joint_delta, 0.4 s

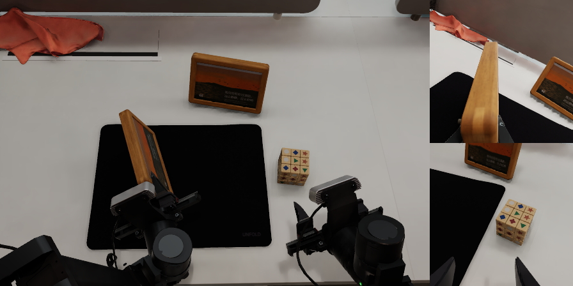R joints 11 47 23 -3 -7 -5, 296 -221 135, 83 30 -48, 34 -94 0, 51. L joints -56 114 44 62 -71 -30, 358 72 101, 96 27 -9, 28 -89 37, 21. Camera 3 -23 857, 50 -4 -87, -2 -100 3

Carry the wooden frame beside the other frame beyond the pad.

R500500500500500500499 L499486502500500500479
